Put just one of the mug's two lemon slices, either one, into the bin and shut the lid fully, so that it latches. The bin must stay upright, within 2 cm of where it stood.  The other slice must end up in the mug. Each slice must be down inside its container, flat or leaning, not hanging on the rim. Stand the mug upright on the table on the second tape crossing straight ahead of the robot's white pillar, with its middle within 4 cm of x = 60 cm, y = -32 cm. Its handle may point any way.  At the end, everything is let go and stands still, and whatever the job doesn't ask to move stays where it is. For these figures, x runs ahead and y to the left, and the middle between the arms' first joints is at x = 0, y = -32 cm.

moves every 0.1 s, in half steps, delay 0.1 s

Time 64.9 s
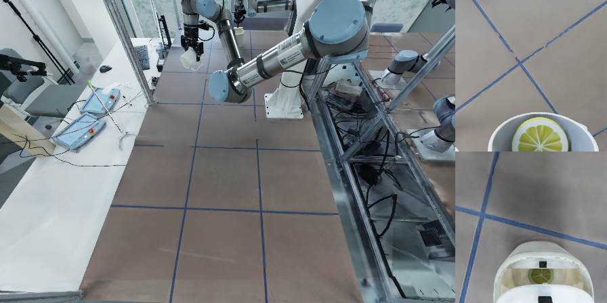C555 R519713746498600505403500477002 L449655514491599487580500440081

R506520494496500498498
R504518494
R504518496
R504516496
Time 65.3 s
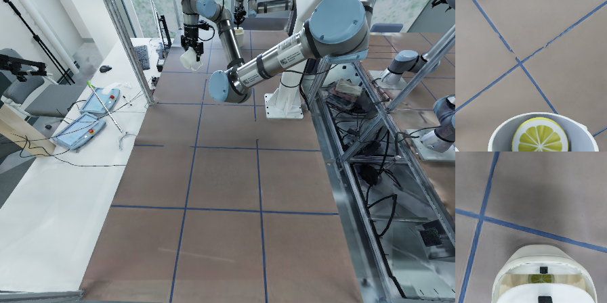C555 R519715746499600504403500477002 L449655514491599487580500440081

R504514496496500498498
R504512496
R504512496
R502510496
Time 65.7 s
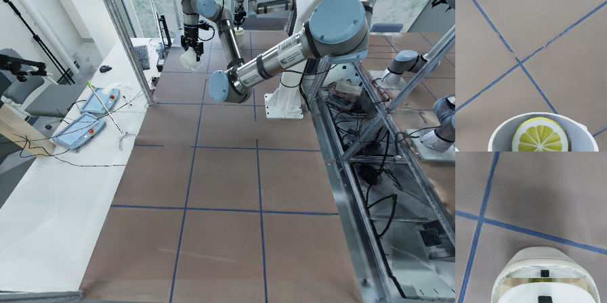C555 R520717745499600502403500477002 L449655514491599487580500440081

R502510496
R502510496
R502510496
R502510496498500498498
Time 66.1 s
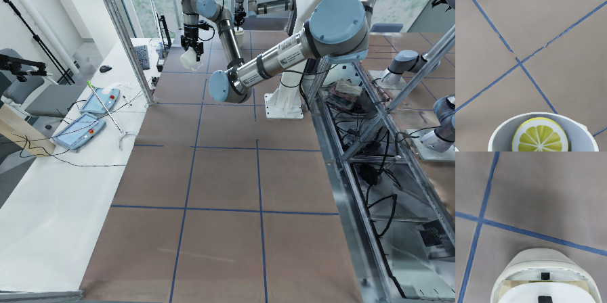C555 R520718745499600502403500476002 L449655514491599487580500440081

R502510496
R502510496
R502508496
R502508496
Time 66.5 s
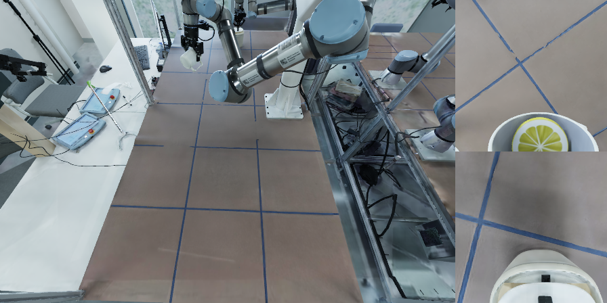C555 R520719745500600501403500476002 L449655514491599487580500440081

R502506496
R502506496
R502504498
R502502498
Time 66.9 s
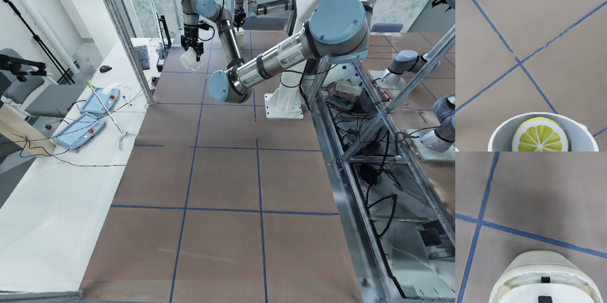C555 R520719744500600501403500476002 L449655514491599487580500440081

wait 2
R502504498
R502506498
R502506498
R502508500
R502508500
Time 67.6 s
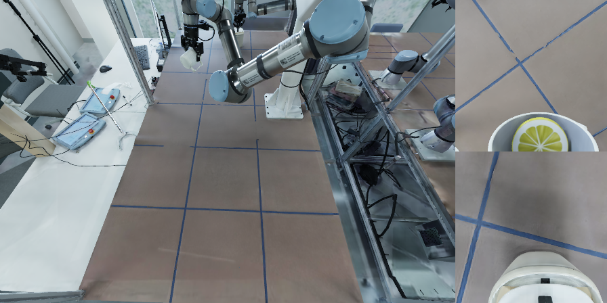C555 R520720744500600501403500476002 L449655514491599487580500440081

R502508500
R502508500
R502508500
R502508500
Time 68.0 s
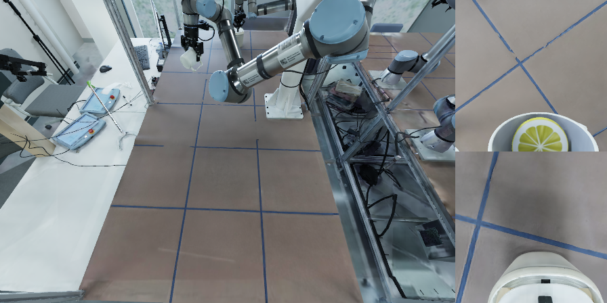C555 R520721744500600501403500476002 L449655514491599487580500440081

R502506500
R502504500
hold
hold
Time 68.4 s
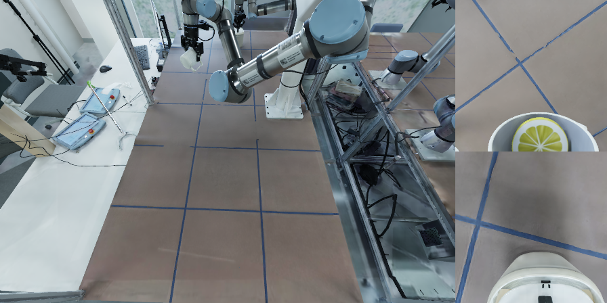C555 R520721744500600501403500476002 L449655514491599487580500440081

hold
R502490498
R502478498
R504466496
R504456496
R504452494
R502462496
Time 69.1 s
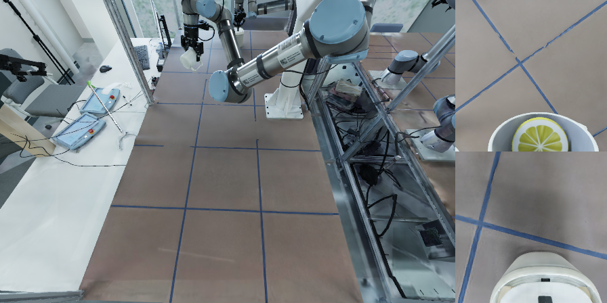C555 R520718744500600501403501476002 L449655514491599487580500440081

R503462492498500500540
R503462490498500500540
R503458488498500500540
R505454486498500500540
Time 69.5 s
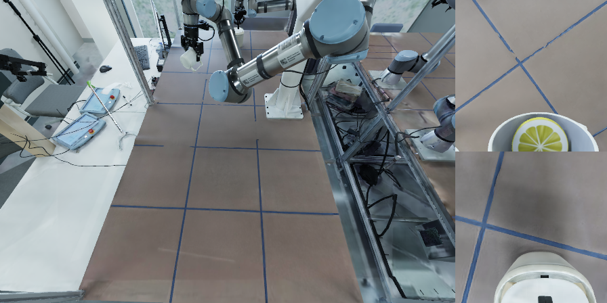C555 R520713743500600501403501476009 L449655514491599487580500440081

R505452486498500500540
R505456486500500500540
R503468490500500500540
R503478492500500500540
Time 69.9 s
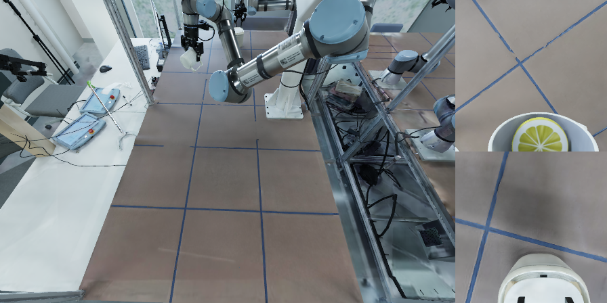C555 R521708741500600500403500476049 L449655514491599487580500440081

R502488496500500500532
R502494498500500500518
R500496500500500500507
R500498500500500500505
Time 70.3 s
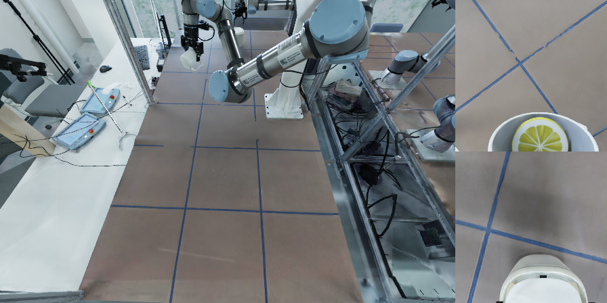C555 R521706740501600500403501476085 L449655514491599487580500440081

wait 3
L500502502
L498506502500496502490
L494514502500492504490
L490524503499488508490
L486534503499482510490
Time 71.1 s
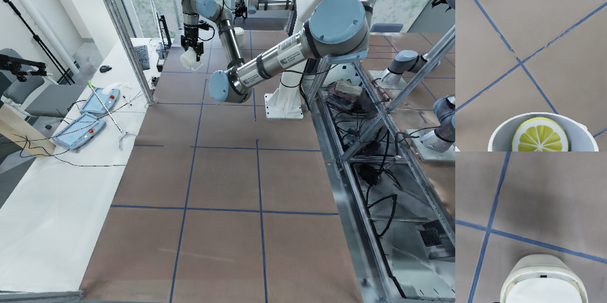C555 R521706740501600500403501476088 L449656514490599487581500441081

L484546503499476512490
L480554505499472516490
L478562508501466518490
L476570508502462522490
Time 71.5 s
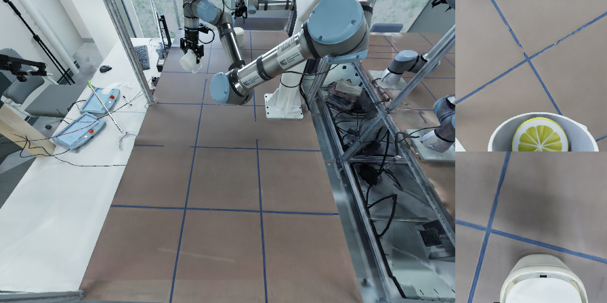C555 R521706740501600500403501476088 L447660515486598486585504448081

L475578510504458524490
L473584512506454528490
L473588516508450529490
L473594518512446533490
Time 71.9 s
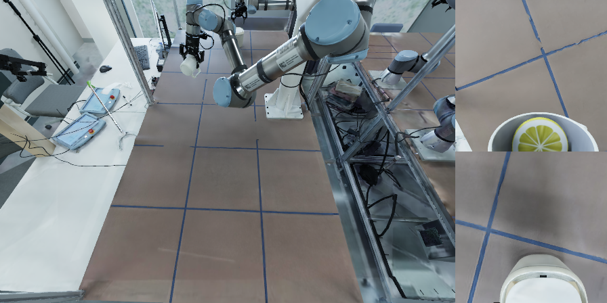C555 R521706740500600500403500476088 L444669516479597484592514463081

L473596520515444535490
L476600522519442537490
L480602524523440536490
L482602525527438538490
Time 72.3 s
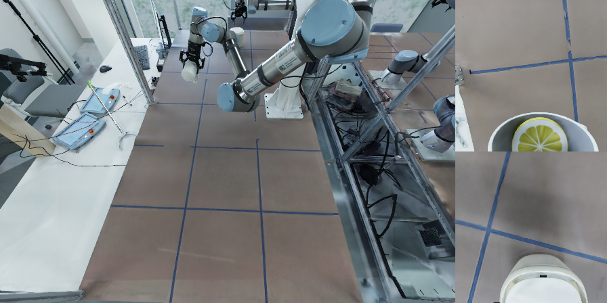C555 R521706740500600500403500476088 L441680518469594484595529486081

L486602527531436538490
L490602529535436540490
L494600531539436539490
L500598530543436539490
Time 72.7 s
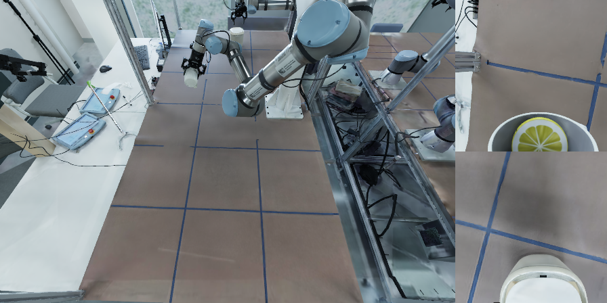C555 R521706740500600500403500476088 L439691522458590486589544515081

L504596530547436539490
L508592529549438539490
L514588529553438536490
L518584527555440534490
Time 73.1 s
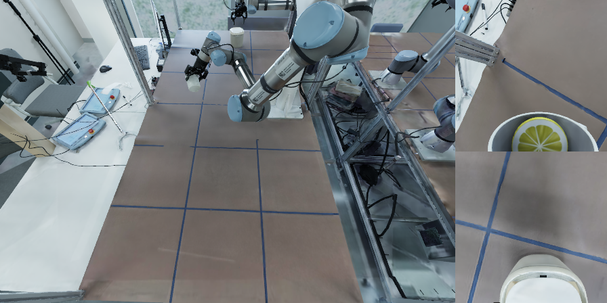C555 R521706740500600500403500476088 L439703526447584489573551546081

L522580526556442532490
L526576524558444530490
L528570520558448528490
L529566518558450528490
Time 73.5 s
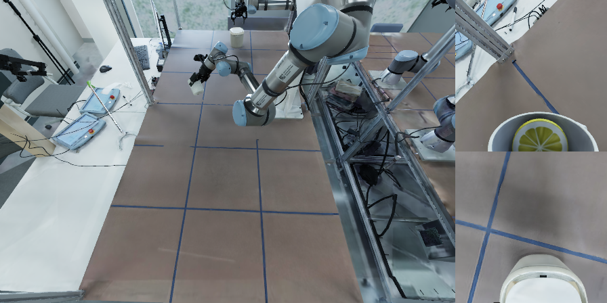C555 R521706740500600500403500476088 L441712529438578494551546573081

L531560516558454524490
L533554514556456522490
L533548510554460520490
L533544508551464518490
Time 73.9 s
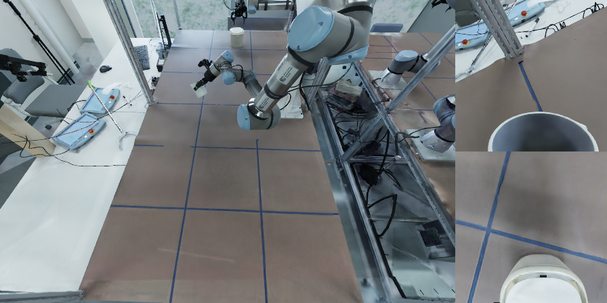C555 R521706740500600500403500476088 L445719532430572499531531590081

L531538506547468517490
L528534504543470513490
L526530502537474511490
L522524500531480508490
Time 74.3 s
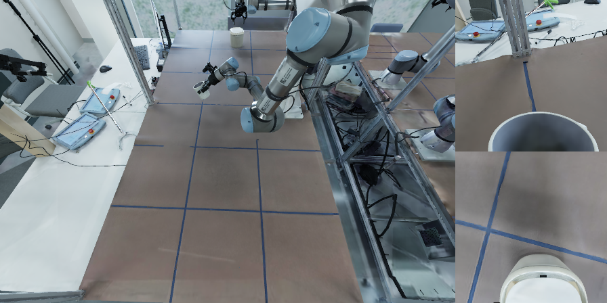C555 R521706740500600500403500476088 L448724533425566503516513598081

L518520499525484506490
L514514499518488505490
L510510497512492503490
L506508498506496502490
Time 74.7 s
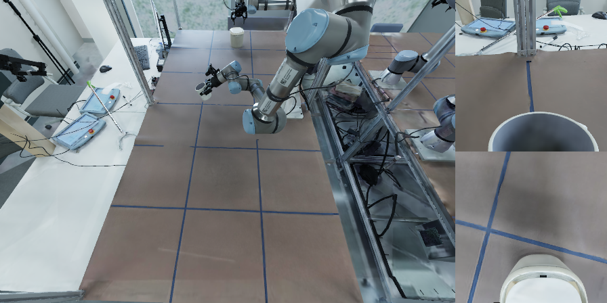C555 R521706740500600500403500476088 L451726533423564505508502600081

L504506498
L502504498
L502504498
L500504498
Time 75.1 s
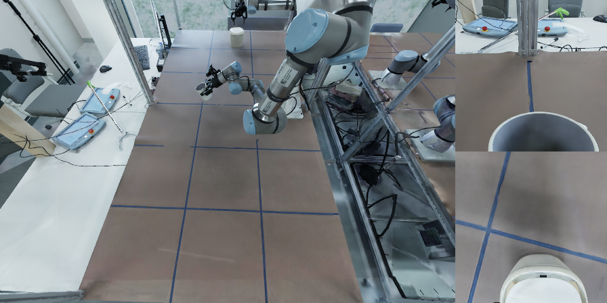C555 R521706740500600500403500476088 L451726533423563505507500600081

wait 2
L496510498499490510490
L490520499498482522490
L486526499496472530490
L484528503497468536490
L486522503496474530490
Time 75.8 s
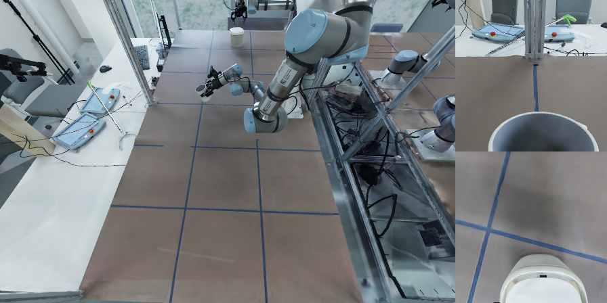C555 R521706740500600500403500476088 L450729532418558499500502600081

L488522503496474530490
L488520503498476528490
L488520503498476526490
L488520503498478526490
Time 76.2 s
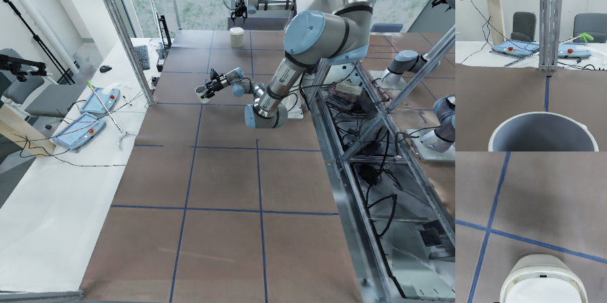C555 R521706740500600500403500476088 L448732532412547489488502599081

L490518503498478524490
L490516503498480524490
L490516503498482522490
L492514505497484518490
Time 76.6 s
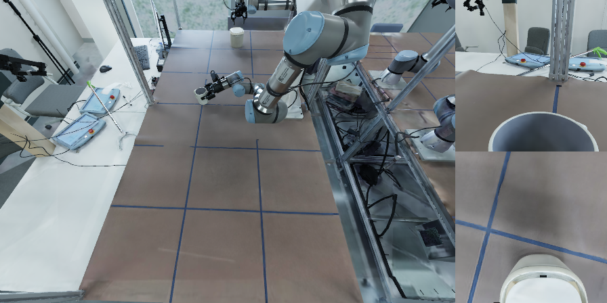C555 R521706740500600500403500476088 L447735532409537480479502598081

L494514504499488514490
L496512504499492510490
L498510504498494506490
L498510504498496506490
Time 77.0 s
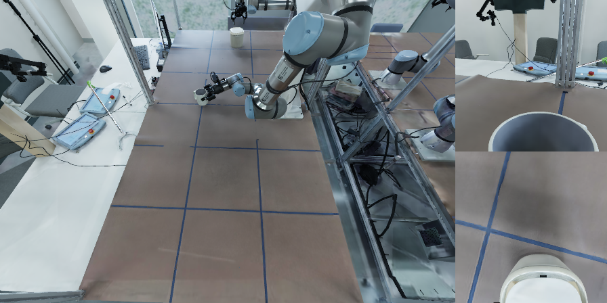C555 R521706740500600500403500476088 L446737532408531475474501596081

L498508504
L498508504500496504490
L498506502
L498506502
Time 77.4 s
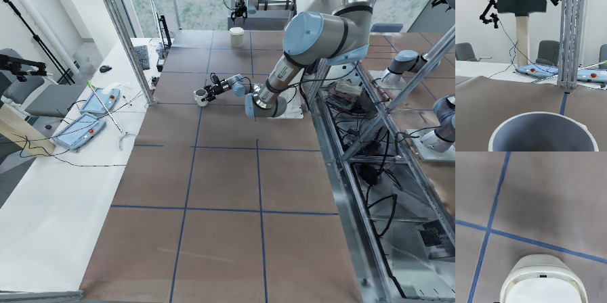C555 R521706740500600500403500476088 L446738532408529473472501596081

L498506502500498504490
L498506504
L498506504500498504490
L498504504
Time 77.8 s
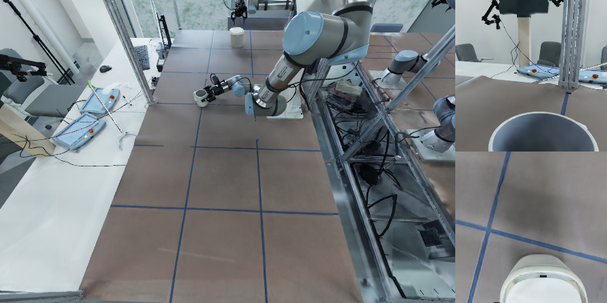C555 R521706740500600500403500476088 L446739532408528472471501596081

L498504504500496502490
L498504504
L498504504500496502490
L500504504
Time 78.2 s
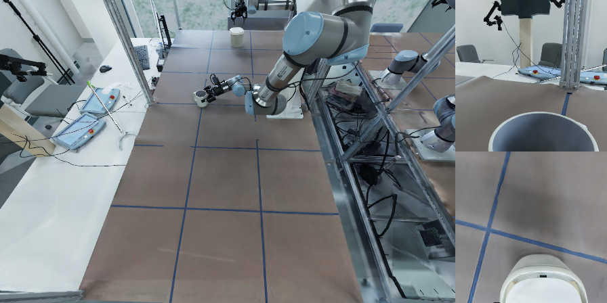C555 R521706740501600500403500476088 L446740532408527471470500595081

L500504504
hold
hold
hold
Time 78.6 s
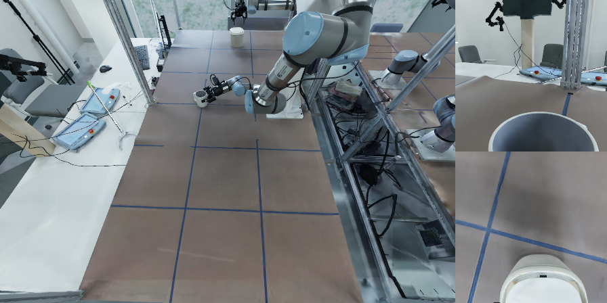C555 R521706740500600500403500476088 L446741532408527470469500595081

hold
L500500502500500500514
L502500502500500500506
L502500502500500500506
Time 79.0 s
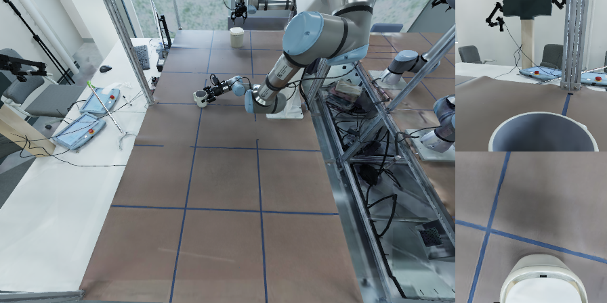C555 R521706740501600500403500476088 L446741532408526470469500595081

L502500502500500500506
hold
hold
hold
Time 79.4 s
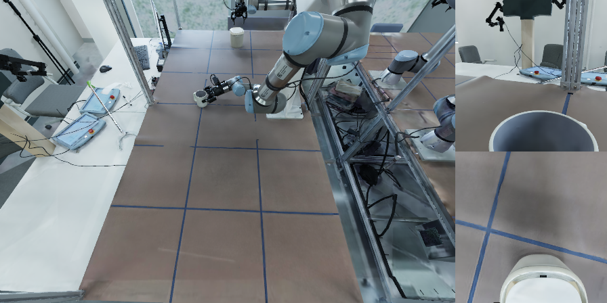C555 R521706740501600500403500476088 L446741532408526470469500595087

L508490503
L519484507
L527478510
L533476510
L537476509
L539474509
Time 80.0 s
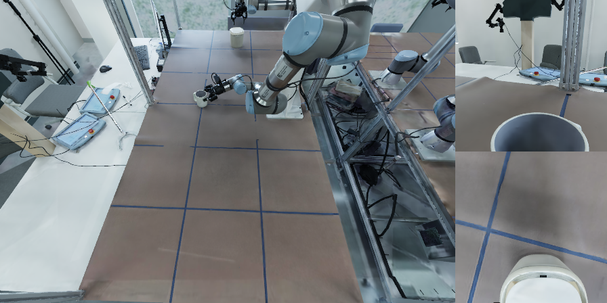C555 R521706740501600500403500476088 L449739534408526470469500595087

L539474509
L531478508
L529476506
L524472504
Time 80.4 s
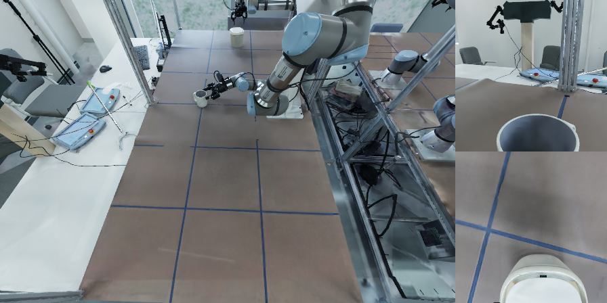C555 R521706740501600500403500476088 L453735535408526470469500595087

L524466504
L524462504
L527460506
L527460506
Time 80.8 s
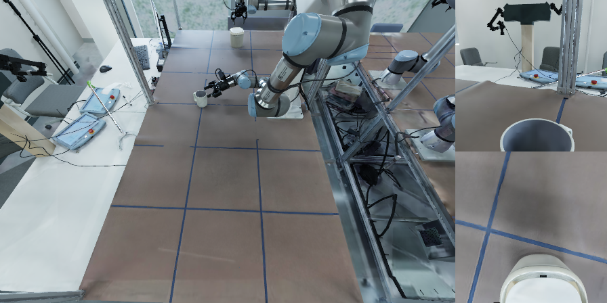C555 R521706740501600500403500476088 L456732536408526470469500595087

L527460506
L522466504
L516476501
L510486499
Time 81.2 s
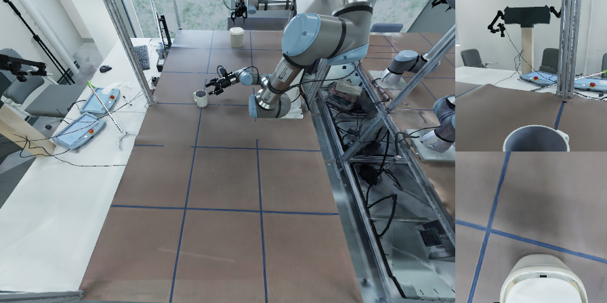C555 R521706740501600500403500476088 L459727537408526470469500595087

L504494498
hold
hold
hold
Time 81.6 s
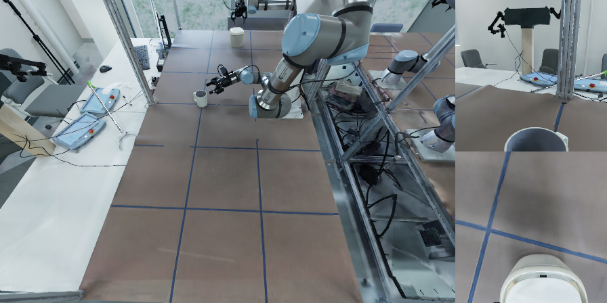C555 R521706740501600500403501476088 L460725537408526470469500595087

hold
hold
hold
hold
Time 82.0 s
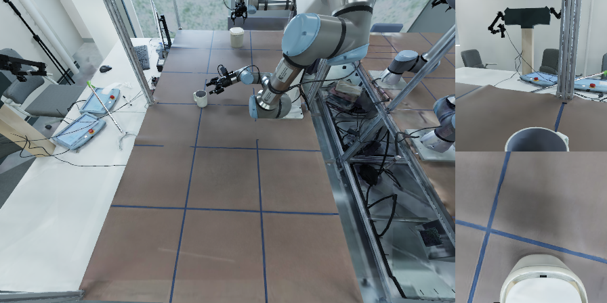C555 R521706740501600500403501476088 L460726537408526470469500595087

hold
hold
hold
hold
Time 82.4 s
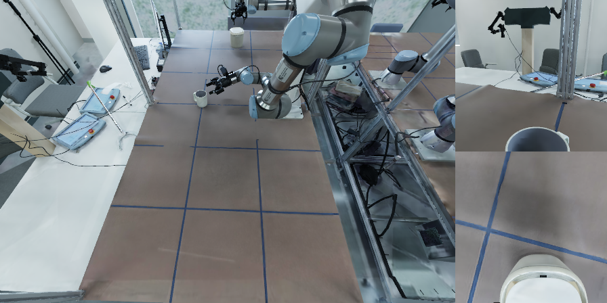C555 R521706740501600500403501476088 L460726537408526470469500595087

hold
hold
hold
hold
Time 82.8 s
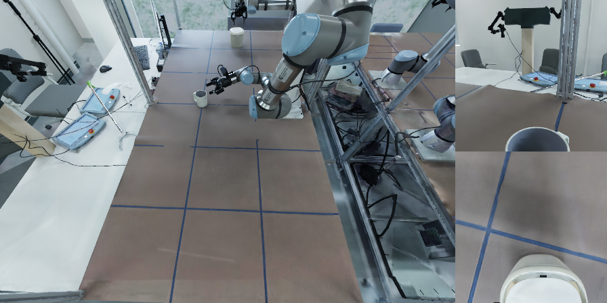C555 R521706740501600500403501476088 L460726537408526470469500595087

done
